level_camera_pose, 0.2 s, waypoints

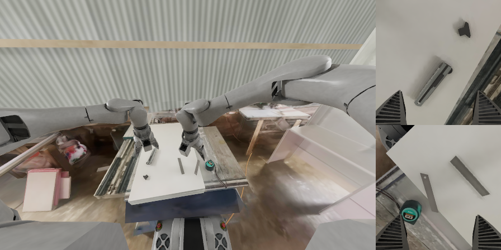R 42 518 456, 13 96 23, -87 0 49, 119. L -257 518 484, -13 97 22, -87 0 -50, 119. Base. Camera 674, 0 55 84, 100 0 0
R510630364513596523413500549119 L436629371487597522413500450119 B500500500

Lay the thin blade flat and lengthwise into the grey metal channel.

R510629364513596523413500549119 B508500499
